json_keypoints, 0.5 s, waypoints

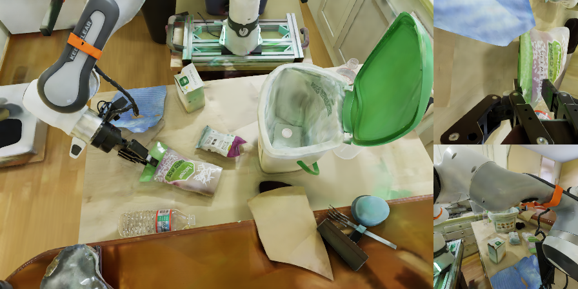R 606 -293 48, 30 76 -57, 20 53 82, 31. Camera 923 -102 779, -46 0 -89, 1 100 -1
{"arm": {"points": [570.1, -384.3, 116.5, 600.8, -306.2, 27.0, 611.3, -278.9, 69.1]}}

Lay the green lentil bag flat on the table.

{"arm": {"points": [555.3, -414.0, 117.0, 585.6, -336.2, 27.1, 596.2, -308.8, 68.9]}}
